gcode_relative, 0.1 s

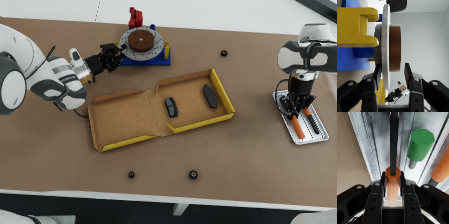R 456 -491 23, -49 -10 -87, 22 -97 -1, 23. L 677 185 95, 62 -79 0, 0 0 100, 42. Camera -9 7 837, 49 -1 -87, 4 -100 4

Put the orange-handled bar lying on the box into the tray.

T1 G91 G1 X0.0 Y0.0 Z0.0 A0.0 B0.0 C0.0 S0.0
T2 G91 G1 X-0.3 Y0.0 Z-0.1 A0.0 B0.0 C0.0 S42.0
